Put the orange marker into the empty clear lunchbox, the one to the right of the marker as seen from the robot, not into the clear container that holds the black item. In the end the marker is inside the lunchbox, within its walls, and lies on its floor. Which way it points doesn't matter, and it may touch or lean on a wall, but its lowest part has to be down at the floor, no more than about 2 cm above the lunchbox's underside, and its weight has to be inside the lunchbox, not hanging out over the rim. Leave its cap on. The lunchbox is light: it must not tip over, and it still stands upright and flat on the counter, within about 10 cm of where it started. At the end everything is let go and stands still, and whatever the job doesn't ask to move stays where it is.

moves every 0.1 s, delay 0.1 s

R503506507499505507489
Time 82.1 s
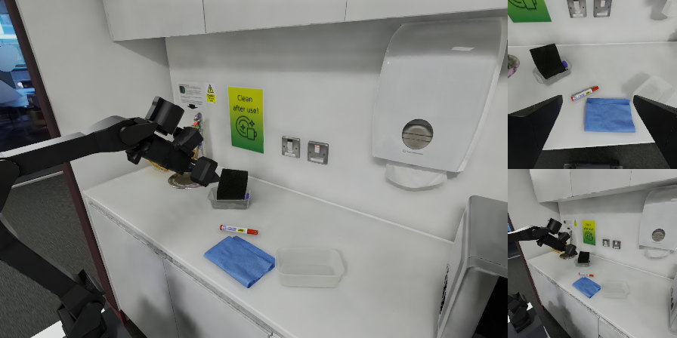C524 R467578411552564557574500433087

R507512515498509515490
R510523525496517523493
R512531531494522527500
R510539533492526526490
R509542531490527524500
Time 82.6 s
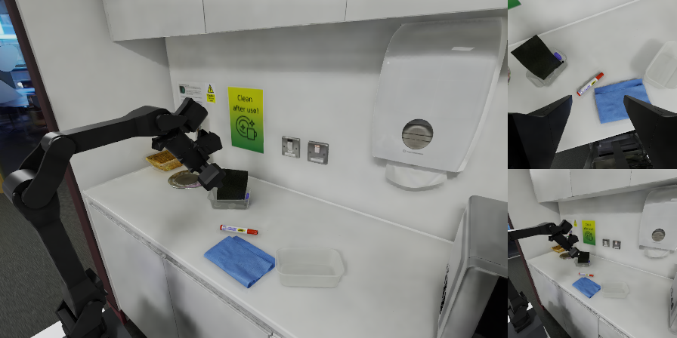C524 R471591423538585536547516413068

R506546530489527519489
R505549529489528517500
R504553526490529512488
R505555524490529509500
R505551519492524506492
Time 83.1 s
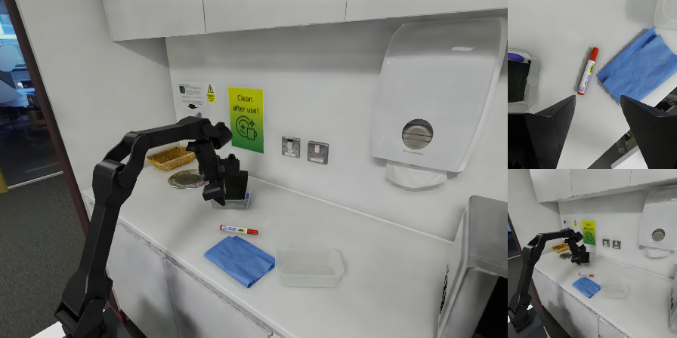C524 R474617437523597503496504400043

R506545515495520504500
R507532512498515501500
R507524508500511500500
R505511504501505500500
R502504501
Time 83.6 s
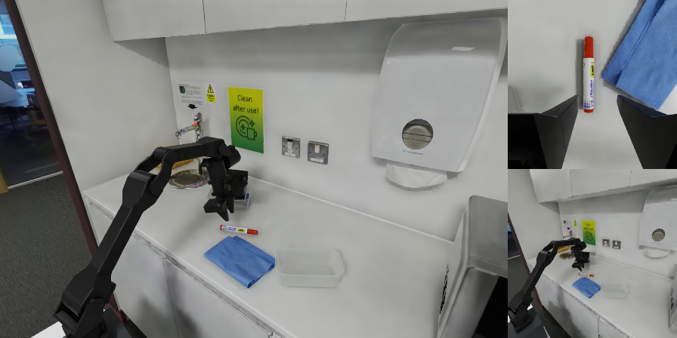C524 R476633442520598493473498404047

hold
hold
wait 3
R502507503
R504516505
R506524505499500499500
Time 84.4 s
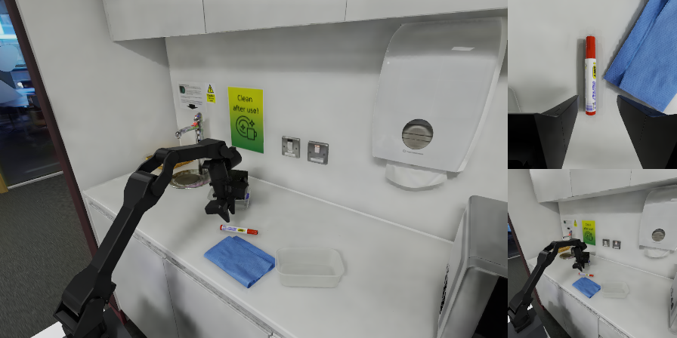C524 R477635443520598493473499404046

R507527504
R505524502
R503520501
R502513500500499500490
R501509500500499500490
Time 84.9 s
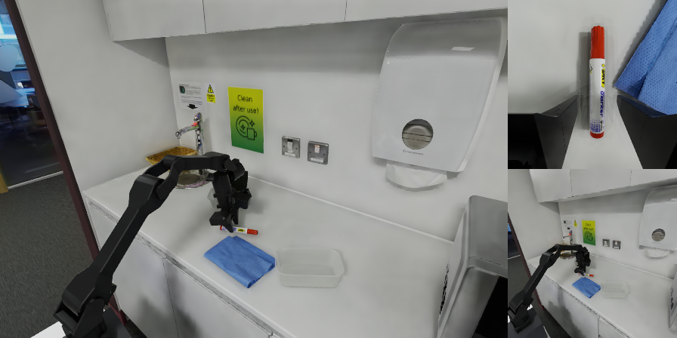C524 R479645444520598492473498404042

R500505500499500500464
R501502500500500500467
R500501500500500500476
R500500500500500500486
R500501500500500500486
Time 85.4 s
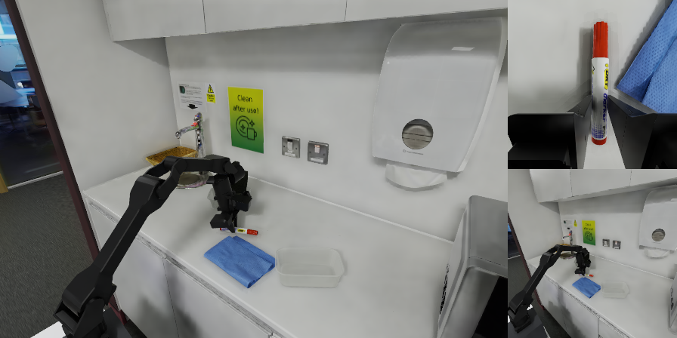C524 R479647444520598492474498403015

R500501500500500500486
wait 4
R502489498
R502479497
R511466488502500500490
R519459480502499500490
R533461469502497500490
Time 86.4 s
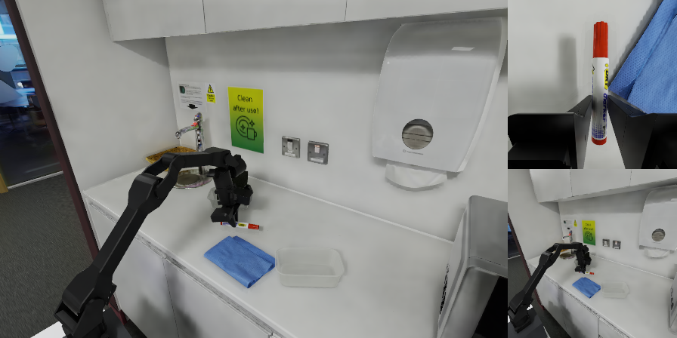C524 R483636440520598494475500403015

R540465462502496500490
R545474455502496500490
R546479453502496500490
R545486452502496500490
R545488451502496499490
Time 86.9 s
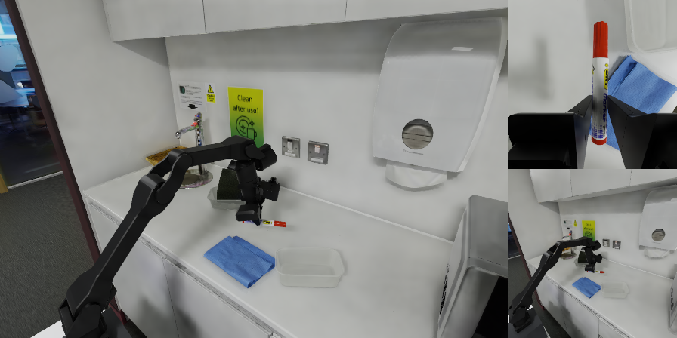C524 R502624421520598499481503402015

R544494448502496498490
R543497447502496497490
R537503453501496497490
R532506461500497498490
R523511476500498499490
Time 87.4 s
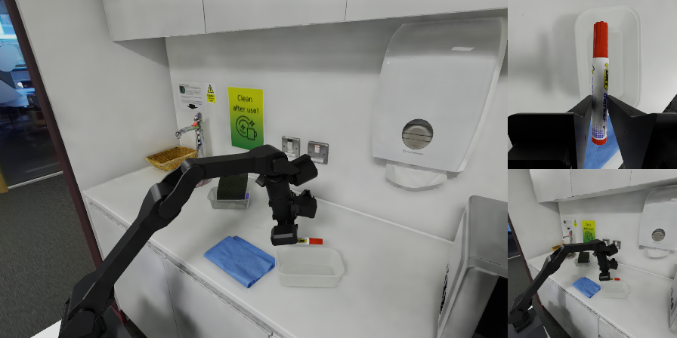C524 R525623394523597503488506401015

R517513485500499499490
R508508496
R502503499
hold
hold
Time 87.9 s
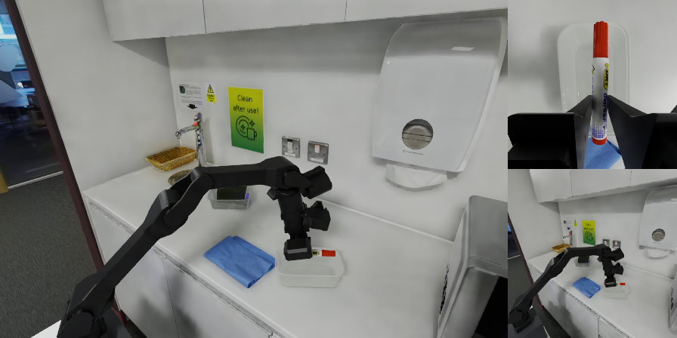C524 R529627391524597504489507401015

hold
R502510502500498500490
R504520504499497501490
R504532504499497503490
R504537504498498504490
R502533503498499503490
R501527502499499503490
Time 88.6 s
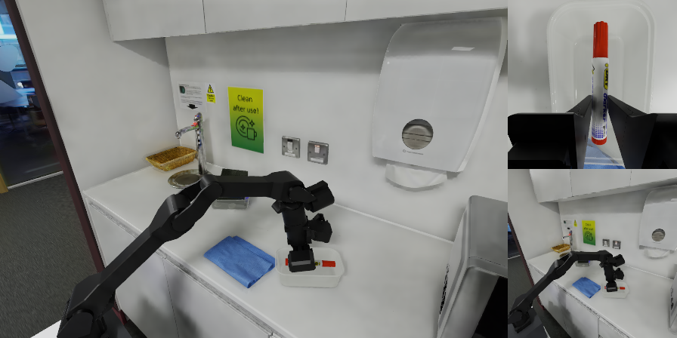C524 R530641392520598503492505400015

R500518500
R500513500
R500506500
hold
hold
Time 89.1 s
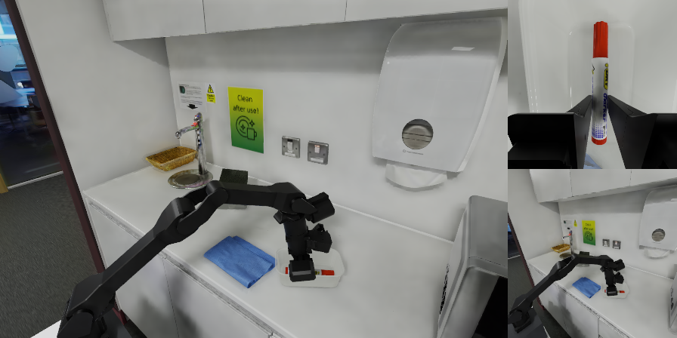C524 R531646393519598503493504400015

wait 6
R500500500500500501517
R500499499500500500517
R499489500500500499517
R499477499
R492457498
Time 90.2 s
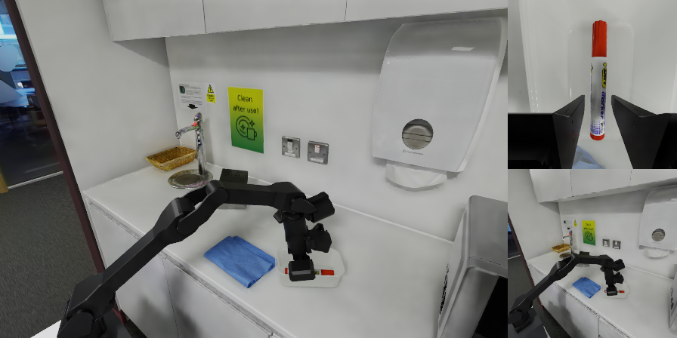C524 R530643392519598503493504400031

R484445496
R480452494500500500519
R479463493500500501519
R486483495499500502508
R495494499
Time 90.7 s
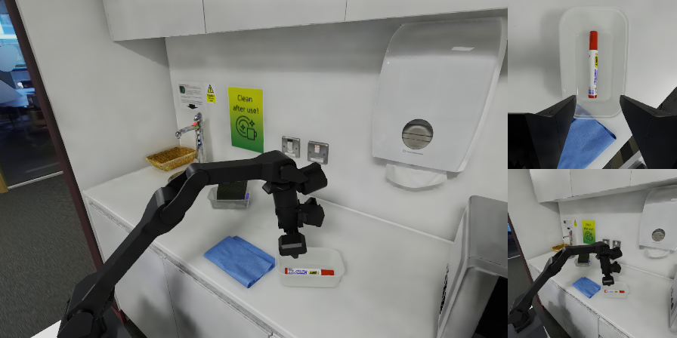C524 R522623390518598503493504400048

hold
hold
hold
hold
hold
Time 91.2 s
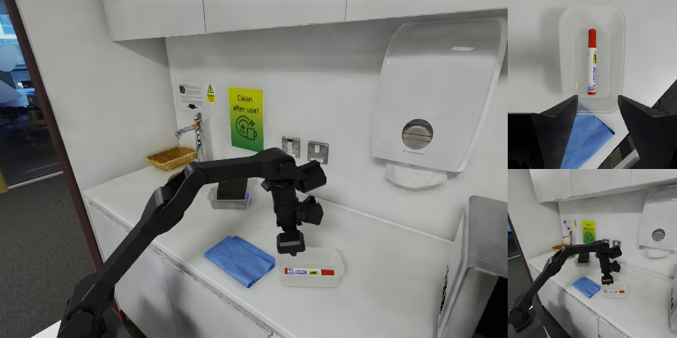C524 R522623390518598503493504400049

hold
hold
hold
hold
hold
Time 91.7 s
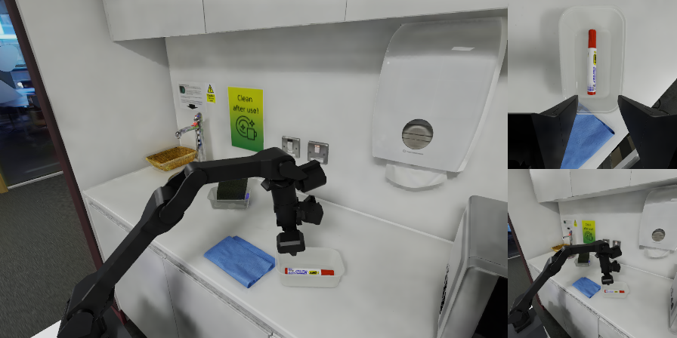C524 R522622390518598503493504400049

hold
hold
hold
hold
hold
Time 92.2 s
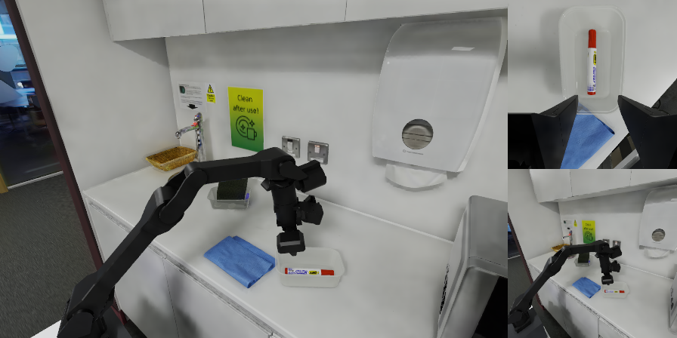C524 R522622390518598503493504400049

done
